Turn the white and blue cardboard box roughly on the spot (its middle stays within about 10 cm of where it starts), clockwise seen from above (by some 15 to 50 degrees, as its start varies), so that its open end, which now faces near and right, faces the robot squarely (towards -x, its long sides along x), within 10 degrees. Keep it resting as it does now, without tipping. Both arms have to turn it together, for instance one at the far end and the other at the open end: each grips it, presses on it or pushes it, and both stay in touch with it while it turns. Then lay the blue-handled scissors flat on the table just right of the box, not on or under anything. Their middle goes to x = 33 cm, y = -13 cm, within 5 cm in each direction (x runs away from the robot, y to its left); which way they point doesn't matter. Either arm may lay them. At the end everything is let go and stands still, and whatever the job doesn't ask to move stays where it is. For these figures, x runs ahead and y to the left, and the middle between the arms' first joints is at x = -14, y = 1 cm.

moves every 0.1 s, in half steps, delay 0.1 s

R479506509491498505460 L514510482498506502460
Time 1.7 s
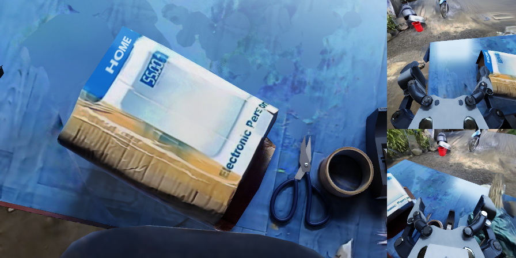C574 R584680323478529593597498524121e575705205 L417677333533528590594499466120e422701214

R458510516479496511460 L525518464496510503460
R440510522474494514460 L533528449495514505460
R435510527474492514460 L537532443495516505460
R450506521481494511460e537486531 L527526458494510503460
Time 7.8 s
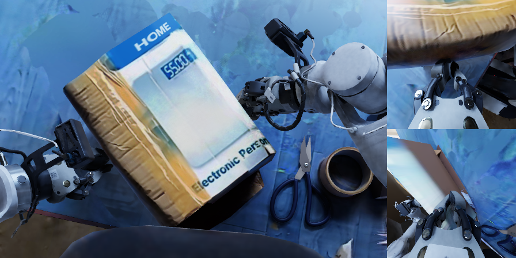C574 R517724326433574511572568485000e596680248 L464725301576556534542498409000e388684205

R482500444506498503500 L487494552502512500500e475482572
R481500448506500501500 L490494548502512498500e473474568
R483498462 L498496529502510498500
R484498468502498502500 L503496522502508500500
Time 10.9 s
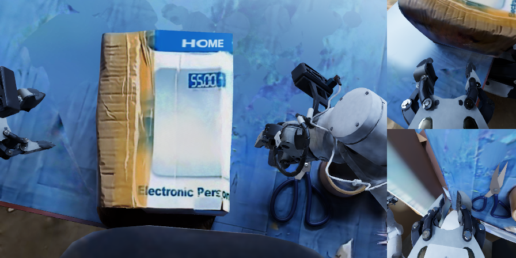C574 R530725307454588511582547467035e608674239 L439714315581555522527499404078e369655228

R554504495488510469510 L482468486500500500536
R574506496486508459500e520314574 L489480491500502502522
R589508498488508453500e495322569 L497494496500502502508
R589510498492500453500e479352557 L504498497
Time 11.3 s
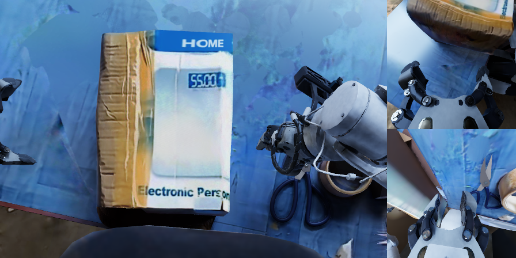C574 R535726305468595504587531461051e613651249 L435710314580555522527499404119e366648227

R579508499496492458500e472390546 L504498497
R547502504501492476500 Le497486504
R522508499500490486500 Le497484506
R515514494498486488500
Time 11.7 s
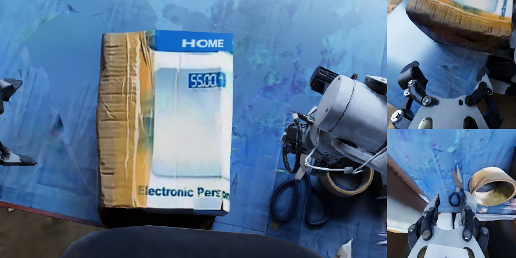C574 R547728304490600501593509464051e609632257 L436710313580555522527499404120e366647227

R513514492499486490500e476464519
R511510494499490492500e476458519
R514506498501492492500
R506508499501492494500
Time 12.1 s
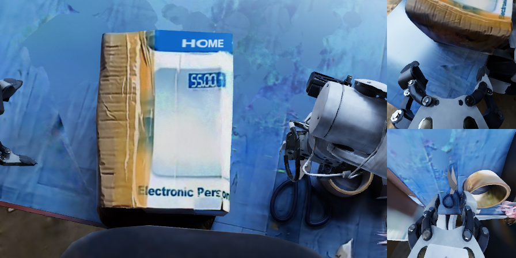C574 R549731302496600499596503471051e606628260 L436710313580555522527499404120e366646227

R501512496499490496500
R499514494499490496500e472472518
R499512496499492496500e470468518
R504502501501494496500 Le499488504
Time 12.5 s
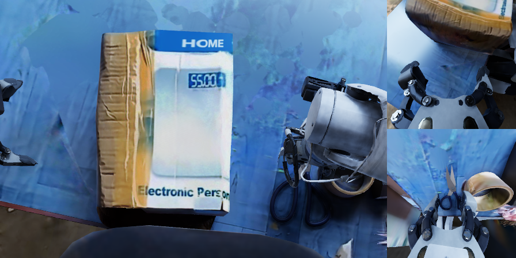C574 R550734301500600499597500478051e602625262 L436710313580555522527499404120e366646227

Le499488504
hold
hold
hold
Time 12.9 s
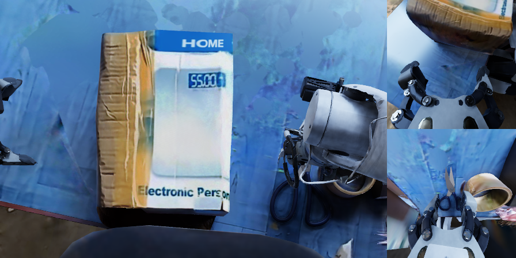C574 R550734301501600499598499479051e601623263 L436709313580555522527499404120e366645228

hold
hold
hold
hold
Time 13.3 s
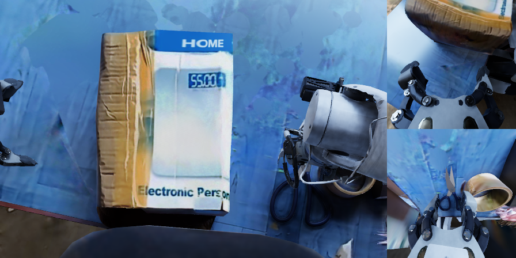C574 R550734301501600499598499479051e601623263 L436710313580555522527499404120e366645228

hold
R498506498
R496510499
R494510497
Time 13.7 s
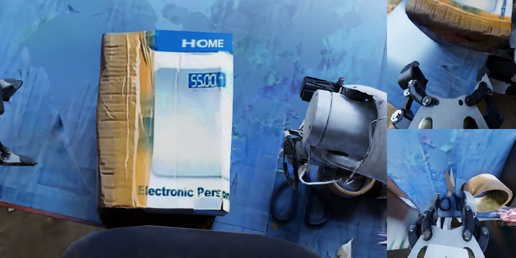C574 R550734301501600500598499479051e600623263 L436710313580555522527499404120e366644228

R494510499e480486513
R494512499e474482516
R502508500
R500510500
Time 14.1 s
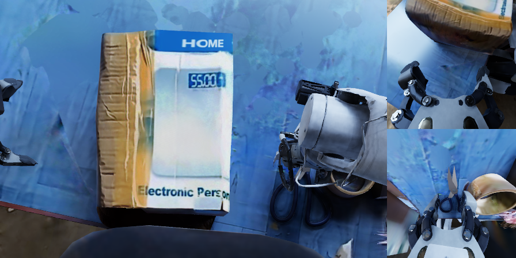C574 R549737301501600500598499479051e597621265 L436709313580555522527499404120e366644228

R496512499
R496510497e481490511
R498506498e477484511
R504504503
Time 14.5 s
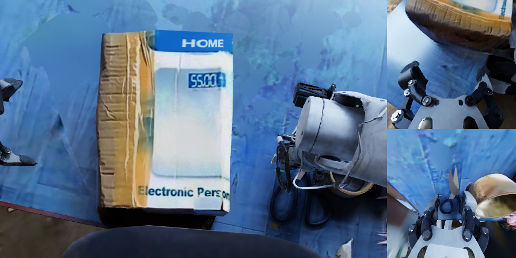C574 R548739300500600499598500479051e596621266 L436709313580555522527499404120e366644228

R502506502
R500506500
R500508498e485492508
R500508500e481490509
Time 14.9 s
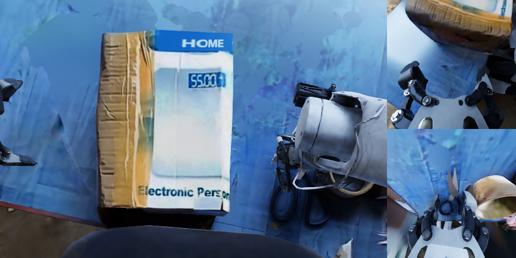C574 R548740300501600500598499479051e594620267 L436709313580555522527499404120e366644228

R504506501
R502504502
R500506502
R500508500
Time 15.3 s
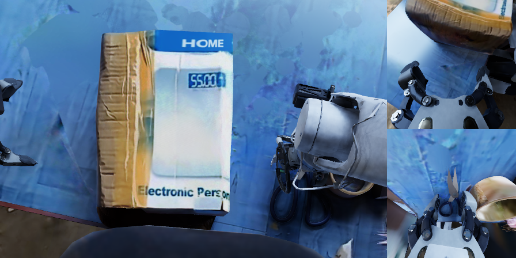C574 R548740301501600500598499479051e592619268 L436709313580555522527499404120e366644228

R502510498
R500500500
hold
R500498500
hold
R500498500500500500460
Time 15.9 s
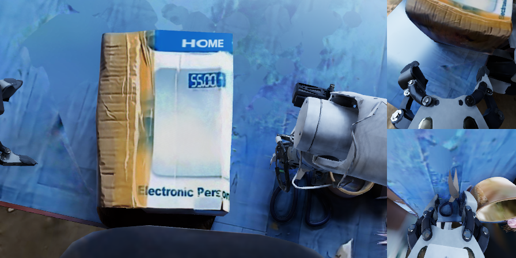C574 R548740301501600500598499479052e592619268 L436709313580555522527499404120e366644228

R502498498500500500460
R502498498500500500460
R502500500500500500479
R500500500500500500482
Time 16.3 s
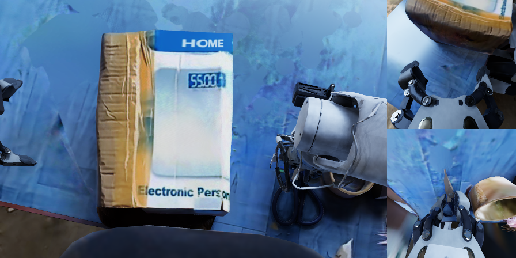C574 R548740301501600500598499480019e592618268 L436709313580555522527499404120e366644228

R500500500500500500482
R500500500500500500482
hold
R499480506
R498458512
R488444546
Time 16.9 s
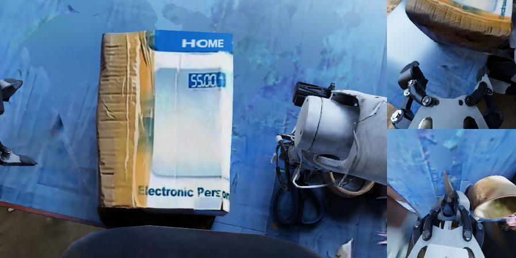C574 R548738301501600499598499480019e591617268 L436709313580555522527499404120e366644228

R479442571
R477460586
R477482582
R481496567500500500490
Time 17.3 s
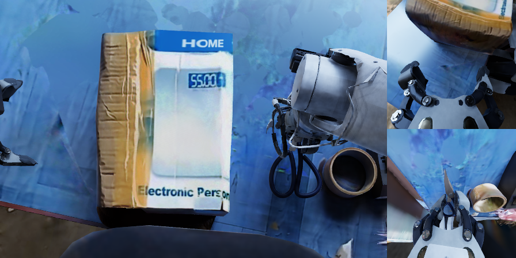C574 R545729314501600500598499479011e586614270 L436709313580555522527499404120e366644228

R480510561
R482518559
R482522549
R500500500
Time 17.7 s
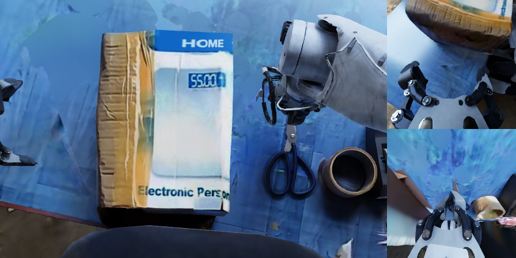C574 R542730325501600499598499479000e578618274 L436709313580555522527499404120e366644228

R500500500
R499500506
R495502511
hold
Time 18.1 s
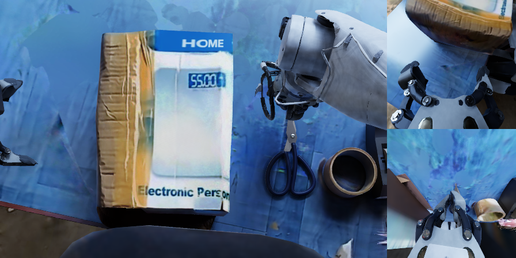C574 R542731327501600500598499479000e576619275 L436709313580555522527499404120e366644228

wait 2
R501500478500496500540
R505502461500492500540
R508500457498492500540
R506498471500494500523
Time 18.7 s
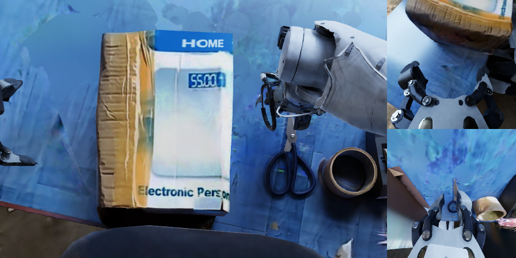C574 R542732322501600499598499483035e578618274 L436709313580555522527499404120e366644228

R505502479500494500510
R506506481
R506506483500496500500
R504504485
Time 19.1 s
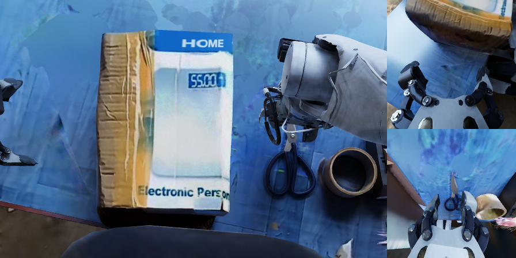C574 R543733318501600499599499486051e581617273 L436709313580555522527499404120e366644228

R502502488
R502504488500498500500
R504504485500496500500
R505502489
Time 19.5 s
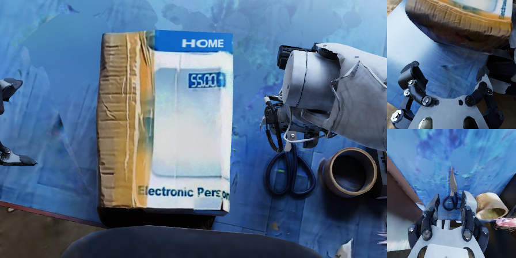C574 R543733315501600499599499488051e582616272 L436709313580555522527499404120e366644228

R503500496
hold
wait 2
R500506500
R500512500
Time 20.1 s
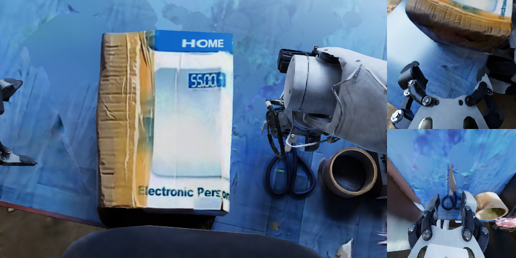C574 R544734314501600499599499489051e583616272 L436709313580555522527499404120e366644228

R500510500
R500510502
R498512502
R498512500
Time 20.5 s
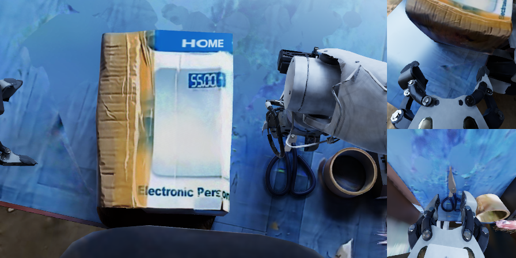C574 R544736314501600499599499489051e582617272 L436709313580555522527499404120e366644228

R500512500
R500512500
R500510500
R498508500
